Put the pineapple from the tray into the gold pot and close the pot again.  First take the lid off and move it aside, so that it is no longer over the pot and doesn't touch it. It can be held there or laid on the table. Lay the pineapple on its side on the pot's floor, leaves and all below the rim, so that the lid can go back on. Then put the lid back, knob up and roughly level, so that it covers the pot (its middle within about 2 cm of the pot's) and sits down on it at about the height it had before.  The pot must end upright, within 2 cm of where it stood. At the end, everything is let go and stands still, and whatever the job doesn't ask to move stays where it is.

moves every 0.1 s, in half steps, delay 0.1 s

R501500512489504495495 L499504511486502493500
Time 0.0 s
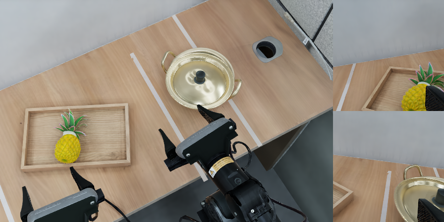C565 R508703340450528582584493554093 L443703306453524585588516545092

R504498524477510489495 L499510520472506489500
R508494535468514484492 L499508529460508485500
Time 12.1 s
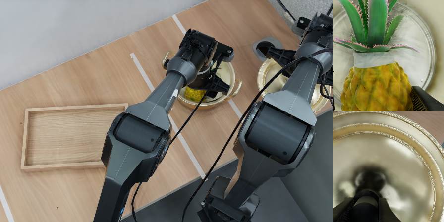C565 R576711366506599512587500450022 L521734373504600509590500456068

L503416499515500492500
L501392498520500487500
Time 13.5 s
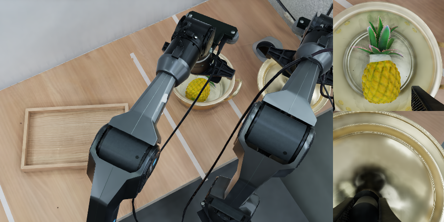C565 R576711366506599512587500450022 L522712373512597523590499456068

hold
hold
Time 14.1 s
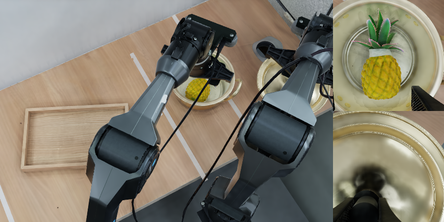C565 R575711367506599512588500452022 L520714371511597520590499456068

R445502531500478500490 L432476480507494499500
R433502537500472500490 L429472477510492498500
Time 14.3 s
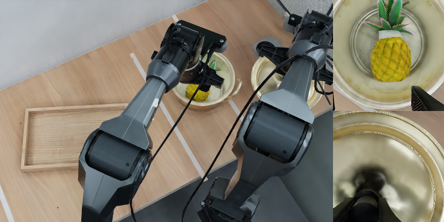C565 R571711369506599513590500457022 L513714367510598519591499458068

R429502537500472500490 L432474476510492498500
R425502535500470500490 L434476475509494500500
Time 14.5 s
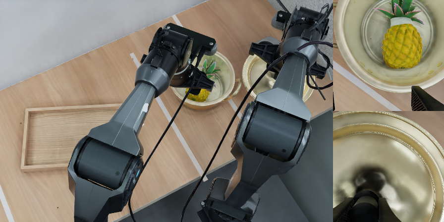C565 R564711372505599513594500465022 L507713364509598520592500460068

R421504535500470500490 L438476472509494500500
R422504533500470500490 L442478472507494499500
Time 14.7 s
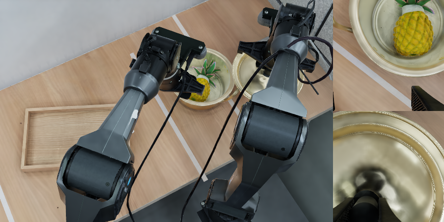C565 R558710374504599514596500473022 L501712361508597521592500462068

R419506530500468500490 L442480472509494500500
R416506526500468500490 L443480470509494500500
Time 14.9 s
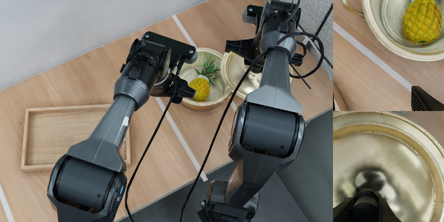C565 R553710376503599514598500479022 L498711358508597521593501463068

R424506523499472502490 L452480475509494500500
R422506520499472502490 L455480474507494499500
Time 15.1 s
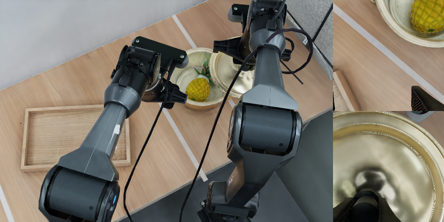C565 R545710378502599514599500490022 L492710354507597522594501465068

R416506517499470502490 L452480470507494499500
R432506511499476502490 L462482477507496499500
